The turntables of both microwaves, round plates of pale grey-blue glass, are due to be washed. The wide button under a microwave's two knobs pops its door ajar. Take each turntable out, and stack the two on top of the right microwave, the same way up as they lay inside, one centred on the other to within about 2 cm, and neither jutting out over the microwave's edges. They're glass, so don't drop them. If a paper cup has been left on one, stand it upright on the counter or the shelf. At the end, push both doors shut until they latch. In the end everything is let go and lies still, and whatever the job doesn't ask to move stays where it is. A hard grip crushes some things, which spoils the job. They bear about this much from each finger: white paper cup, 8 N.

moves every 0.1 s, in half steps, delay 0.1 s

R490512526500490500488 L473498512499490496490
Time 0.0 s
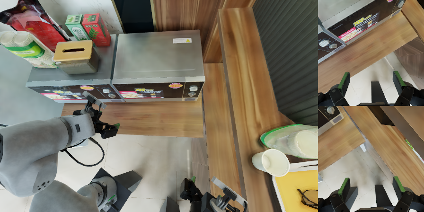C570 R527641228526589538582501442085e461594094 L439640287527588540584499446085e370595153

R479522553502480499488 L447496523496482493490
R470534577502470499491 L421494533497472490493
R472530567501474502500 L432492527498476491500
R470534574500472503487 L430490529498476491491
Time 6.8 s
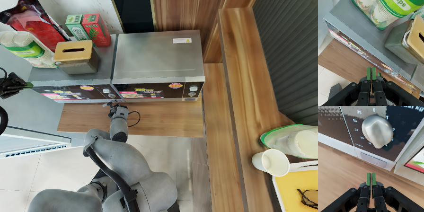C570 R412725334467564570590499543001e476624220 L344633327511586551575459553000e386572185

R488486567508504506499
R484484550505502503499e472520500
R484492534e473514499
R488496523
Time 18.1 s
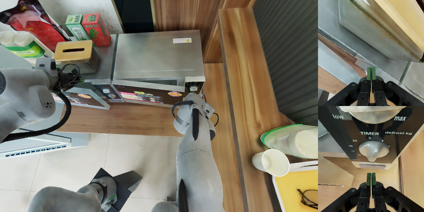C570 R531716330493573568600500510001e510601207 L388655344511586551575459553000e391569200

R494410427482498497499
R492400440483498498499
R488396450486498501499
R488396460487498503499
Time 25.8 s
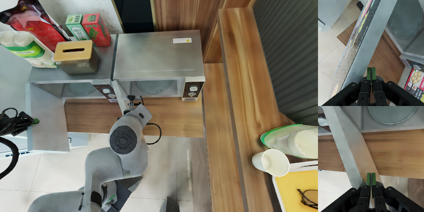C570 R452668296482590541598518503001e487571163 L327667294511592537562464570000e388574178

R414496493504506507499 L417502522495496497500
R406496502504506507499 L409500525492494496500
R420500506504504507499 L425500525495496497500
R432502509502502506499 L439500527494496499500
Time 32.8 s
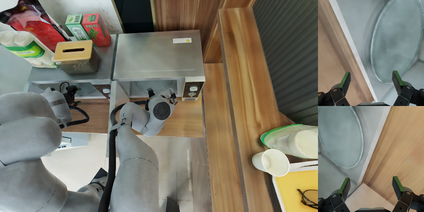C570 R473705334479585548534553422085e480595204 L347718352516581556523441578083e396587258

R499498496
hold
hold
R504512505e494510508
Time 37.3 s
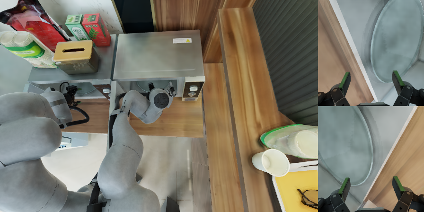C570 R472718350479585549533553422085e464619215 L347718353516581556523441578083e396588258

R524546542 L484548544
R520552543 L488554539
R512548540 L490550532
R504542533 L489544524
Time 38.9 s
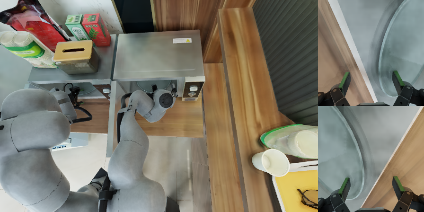C570 R474728353477585547533553422085e467626219 L346727355515581556523442578084e396594265

R507530518 L494526515
R507530518 L495524512
R507530518 L495520509
R506528516 L498518501
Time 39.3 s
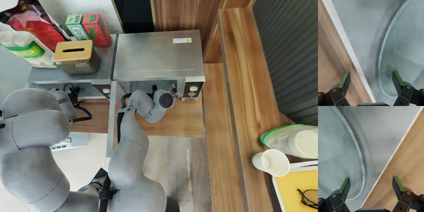C570 R474728353477585548533553422085e467627219 L345728358517580557523440577084e395595266

R506526516 L502518496
R506526513 L504516492
R506526513 L504516489
R506526511 L504516489
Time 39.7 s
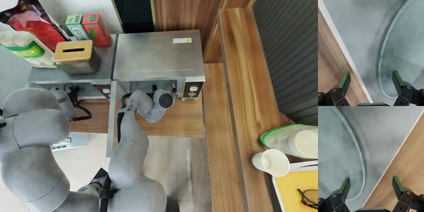C570 R475728354478585548533553422085e467627219 L344728359517580558523440576084e394596267

R506526508 L504516489
R505526506 L504516489
R505526503 L504516489
R504524502 L504516489
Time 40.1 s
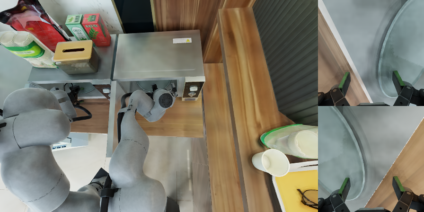C570 R475729355478584549533554423085e467628219 L344728359517580558523440576084e394596267

R504524499 L504516489
R504524499 L504516489
R505524496 L504516489
R505524496 L504516489
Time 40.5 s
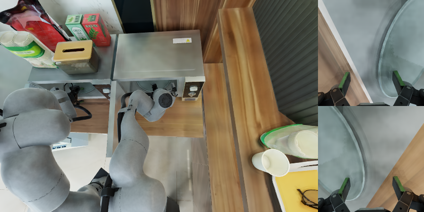C570 R475729355478584550534554423085e467629220 L344728359517580558523440576084e394596267

R503524495 L504516489
R503524495 L503516487
R502528490 L503522485
R500534487 L500526482
R500534482 L499528477
R499536477 L500532472
R500536472 L499532467493500501500
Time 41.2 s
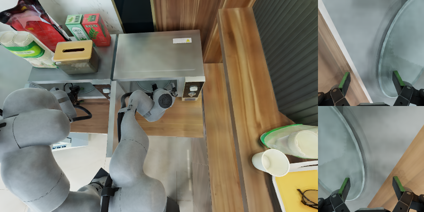C570 R475729356478583551533555423085e467629220 L344728359517579559523439576084e394596267

R499536464493498498500 L500530462493500501500
R500536459493498498500 L500530456491500502500
R500536453493498498500 L501530450491500502500
R499536449492500499500 L500530446491500502500
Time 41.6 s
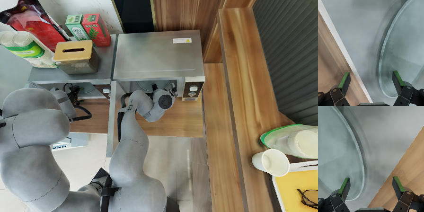C570 R475729356479583552533556424085e467629220 L344729359517579559523438575084e394596267

R500536443490500498500 L500530440491500502500
R500534438489498499500 L501530435491498502500
R501534432489498499500 L503530431490498500500
R500534428489498499500 L503530428488498502500
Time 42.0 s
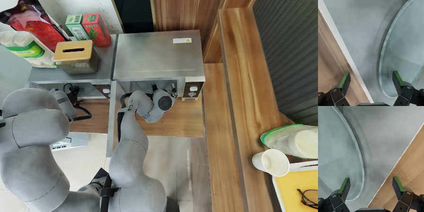C570 R475729355479582553533557425085e467628219 L344729358517578560523437575084e393596267

R499534426487498497500 L505530424488500502500
R499534426487498497500 L505530421488500502500
R499534426487498497500 L507530420488500502500
R498534424487498497500 L508530418487500500500
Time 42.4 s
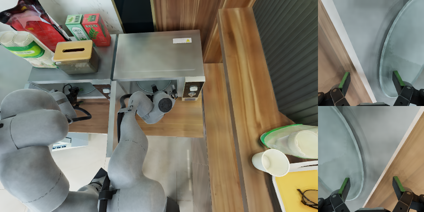C570 R475729353479582553533557425085e466626218 L343729356517578560523437574084e393595266

R498534424487498500500 L508530418487500500500
R498534424487498500500 L509530420487500500500
R498534424489498499500 L511530419488500502500
R499534423487498497500 L511530419488500502500
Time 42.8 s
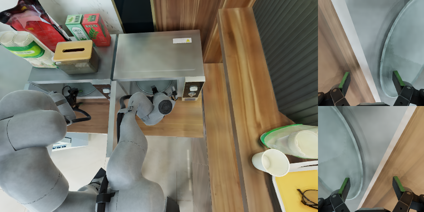C570 R475729351479582553533557425085e466624218 L343729354517578561523437574084e392594265

R498534422487498497500 L511530419488502502500
R498534422487498497500 L512530417487502500500
R498534422487498497500 L512530417487502500500
R499534423487498497500 L512530417487502500500
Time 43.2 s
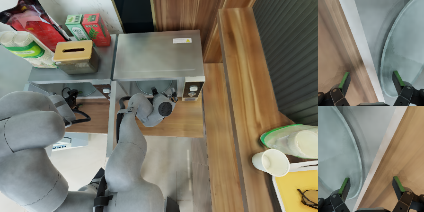C570 R475729348479582553533557425085e465622217 L343729351517578561523437574084e392593264

R499534423489498499500 L512528417487502500500
R499534423489498499500 L512528417487500500500
R499534423489498499500 L514528419487500500500
R498534422487498497500 L514528419487500500500
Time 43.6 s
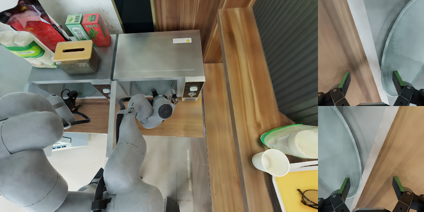C570 R475729346479582553532557425085e465620216 L342729349517578561522437574084e392592263

R498534422487498497500 L514528419488502502500
R498534422487498497500 L515528420488502502500
R499534423487498497500 L515528420488502502500
R498532424489498499500 L515528420487500500500
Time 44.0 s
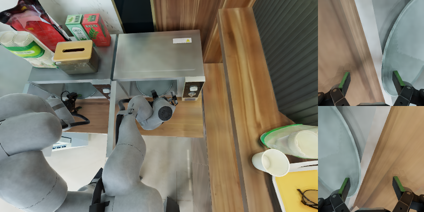C570 R475729343479582553533557425085e465618215 L342729346517578561523437574084e392591262

R498532424489498499500 L516528422487500500500
R499532423489498499500 L515528420487500500500
R499532423489498499500 L516526422487500500500
R499532423489498499500 L515526423487500500500
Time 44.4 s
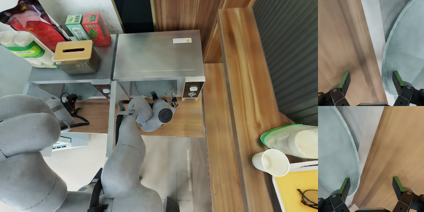C570 R475729340479582553532557425085e465616214 L342729343516578560523438575084e391591261

R499532423489498499500 L515526423488500502500
R498530424487498497500 L515526423490502500500
R498530424489498496500 L515524423490502500500
R499530426490498498500 L516524425489500499500
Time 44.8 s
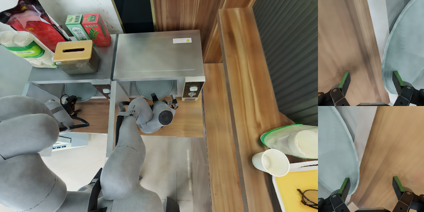C570 R475729338479582553533557424085e465614213 L342730340516578560523438575084e391590260

R499530426490498498500 L517522426489500499500
R499528426489498499500 L517522432489500499500
R499528426489498499500 L516522438490502500500
R500528428490498498500 L518504449490502500500
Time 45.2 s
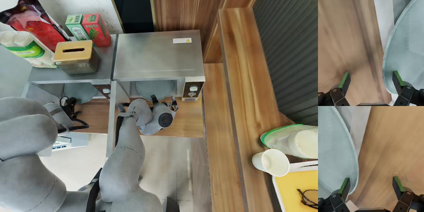C570 R474730335479582552533557424085e465612212 L342730338516578560523438575084e391589259

R499526429490498498500 L518488459490502500500
R499520436490498498500 L517472468490500500500
R498514444490498498500 L518454475490500500500
R499500454490498498500 L517456476492500499500
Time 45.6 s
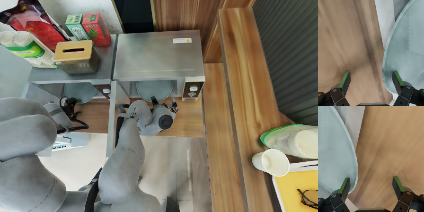C570 R474730332479583552533556424085e465611211 L342729337516579559524439576084e391588258

R500490462490498498500 L519462476493498498500
R499480464492498499500 L518472475493498498500
R499480467492500499500 L518480472493498498500
R499474470493502501500 L517480473493498498500
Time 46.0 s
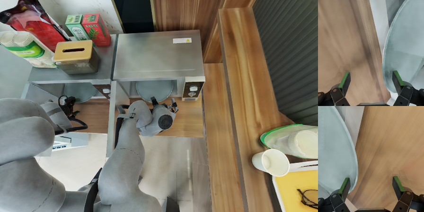C570 R475730332479583551535555424085e465611211 L342727337517580558524440576084e391587256

R498468473493502501500 L515478475494498499500
R498464476493502501500 L513478479
R498460478494502502500 L511480485
R498458478494502502500 L506484495
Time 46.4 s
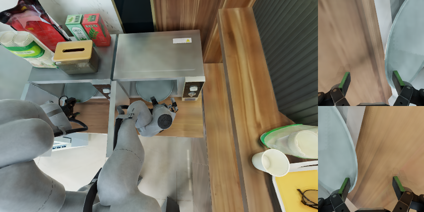C570 R475729332480584551535554424085e465610210 L344725334516582556524442578084e392585254

R498458481494502502500 L502490499
R498464478494502502500 L497498503
R497470477493502504500 L497502503
R497472477494500505500 L495506504
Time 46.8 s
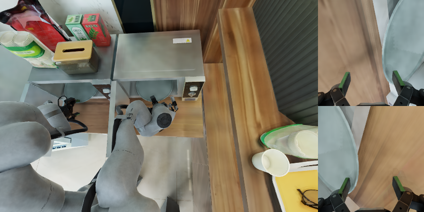C570 R475727332480584551535554424085e464609210 L344724334516581556523441578084e392584252

R497472477494500505500 L498506504
R498470478495500504500 L498506504
R496470480495500504500 L498506504
R495472481 L498506504
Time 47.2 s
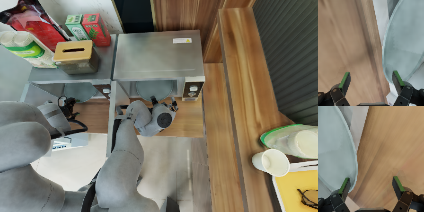C570 R475726332480585550535553423085e464608209 L344724334516581556523441578084e392584252

R494478484 L498506504
R495488488 L498506504
R499498493 L497504505
L497504505
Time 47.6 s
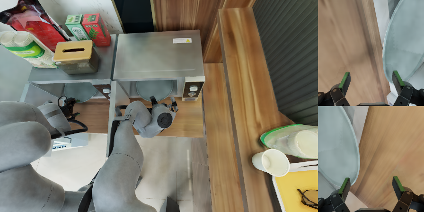C570 R474723329479585549534553422085e464605207 L344724333516581556523442578084e392584253

R503506503 L497502505
R501504507 L498500504
R501502507 L498500504
R501502507
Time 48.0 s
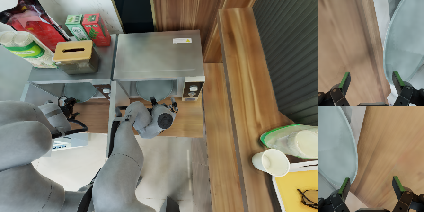C570 R474723329479585548534553422085e464605207 L344724334516581556524442578084e392584253

R501502507
R501502507
R501502507
R501502507
R501502507
R501504507
R502504506
R501506504
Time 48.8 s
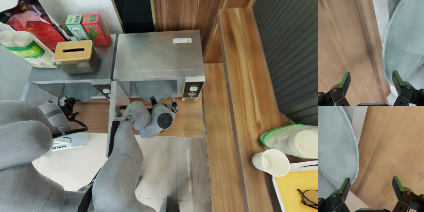C570 R474723329479585548534553422085e464605207 L344724334516581556524442578084e392584253

R503504503
R503502503
hold
hold
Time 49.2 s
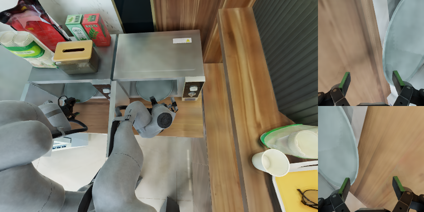C570 R474724330479585548535553422085e464606207 L344724334516581556524442578084e392584253

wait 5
R504502502501486502500 L497500503
R510506502503472503500 L493500504
R524504519514462507492 L490498516513498494490
R535502536524458514492 L488498526529496492490
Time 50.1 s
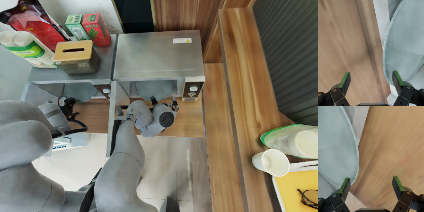C570 R476724330474585547540553426082e467606209 L344724335517580557522441577081e391585254

R532496546535472521488 L487498529541494490486
R525494549543486524494 L486500527545494492494
R511494545546500524489 L488502523546492493488
R500494538547508523494 L492500519546492493494
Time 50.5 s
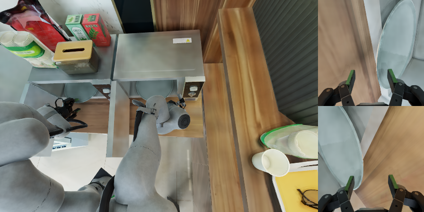C570 R482723336461571558538570440070e476608213 L342723340518564574514423563065e387587255

R494494533546512522487 L499500514546492493488
R496494529546514522492 L502498512547492495494
R497492525546516519486 L502498509547490495486
R500492518546518519492 L502498506546490496492
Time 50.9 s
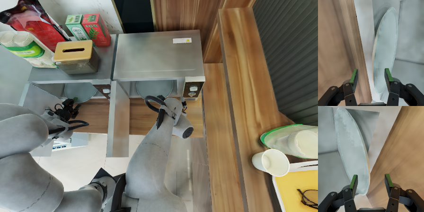C570 R482722342458550576523587456055e481610215 L341721344517542589507409542053e382591259

R499492511545520517486 L505498503546490496486
R495490507545522514492 L504496502547490498493
R494490502544524513486 L506498501547490498487
R493490501544524513491 L506500501547488498493
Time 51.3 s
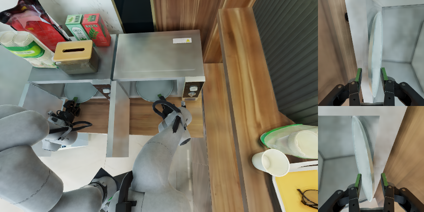C570 R482720345462526589508597475038e483613217 L341719346513518598501402518038e377598264

R495494497532518507494 L506504498533492499495
R499498493518512500500e519504505 L505508496517496502500
R502498493507506496500e520496499 L503506497507498502500
R505492493505506496500
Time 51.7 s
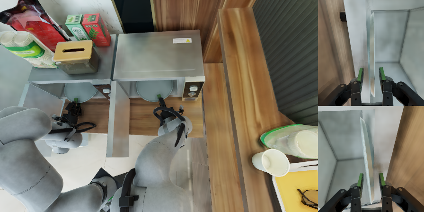C570 R481721345467513593502599487032e483616218 L342720345510504599499400504032e373604267

R503490495505504496500
R498490494503504495500 L503502500
R496492493 L503504500
R496494493 L502504499
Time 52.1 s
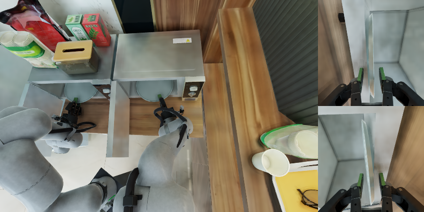C570 R481720346468512594503599489032e485615218 L342719345509503600500400503032e372604267

R501496492 L502504499
R504500492 L502504499
R505500493
R503502497
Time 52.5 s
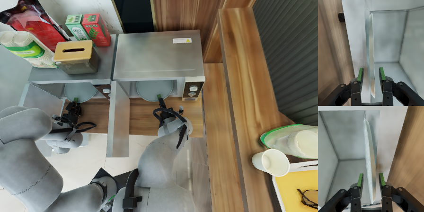C570 R481719345469512594504599489032e485614218 L342720345509503600500400503032e372604267

hold
hold
hold
hold
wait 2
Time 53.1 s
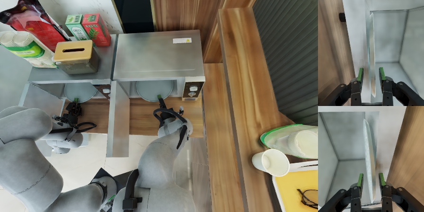C570 R481720345469512594504599488032e485614218 L342720345509503600500400503032e372604267

hold
hold
R500492503507500502480
R500484503511500504480
R498486501511498504472
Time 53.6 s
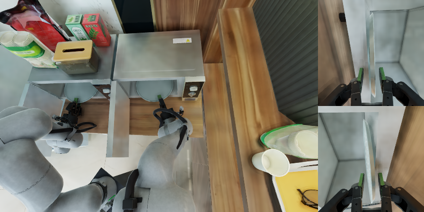C570 R481719345470512595504599489019e485614218 L342720345509503600500400503032e372604267

R498490501510498502481e518504503
R500492500510498502489e518504503
R500498497507498502489
R500498497504498502489
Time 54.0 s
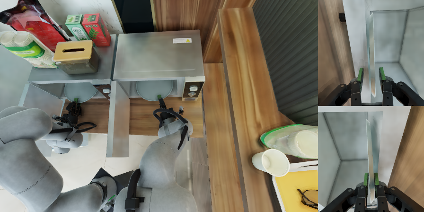C570 R481718345470509595503600491011e486614218 L342720345509503600500400503032e372604267

R500496497
hold
hold
hold
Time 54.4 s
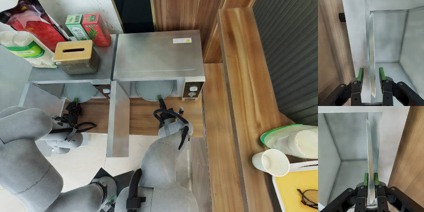C570 R481718345470509595503600492011e487614218 L342720345509503600500400503032e372604267

R497488500506498501490
R496480501507498502490
R496458498514498504490
R495436494518498506490e534474488
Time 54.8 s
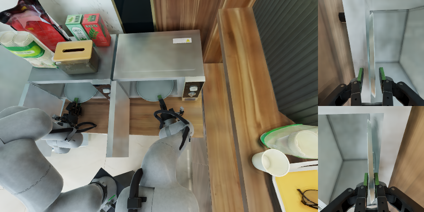C570 R482717344469505595502600495011e489614218 L342720345509503600500400503032e372604267

R498434466517498504490e541456477
R502430439515498506490
R504428427513498503490
R502430411510498502490
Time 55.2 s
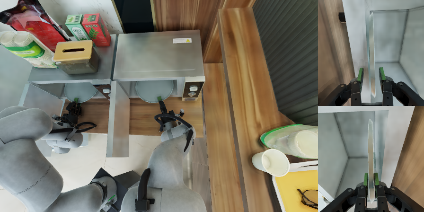C570 R482714338468499595500600501011e493611216 L342720345509503600500400503032e372604267

R497434404507496502490e528422449
R493438397507496502490e528422446
R495442424507498502490
R499442423507498502490
